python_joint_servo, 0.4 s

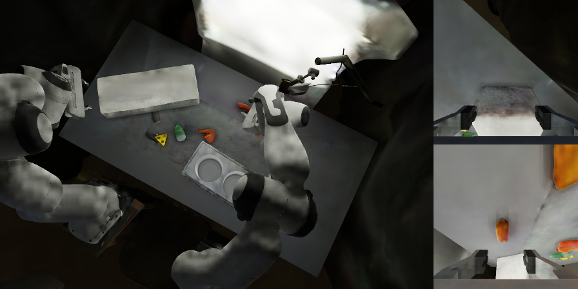R joints -12 46 22 -104 49 139 98, 619 -78 54, 0 71 -70, -100 0 1, 46. L joints 29 11 11 -147 -53 145 4, 339 495 102, 26 -33 -91, 79 62 0, 77. Camera 212 -154 1340, 16 9 -98, 48 -88 0
right.servo_j([-0.207, 0.810, 0.378, -1.810, 0.854, 2.429, 1.704])
right.gripper.move(0.046)
left.servo_j([0.509, 0.191, 0.191, -2.570, -0.921, 2.538, 0.073])
left.gripper.move(0.077)

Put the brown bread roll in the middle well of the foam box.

right.servo_j([-0.197, 0.889, 0.366, -1.746, 0.836, 2.434, 1.688])
right.gripper.move(0.047)
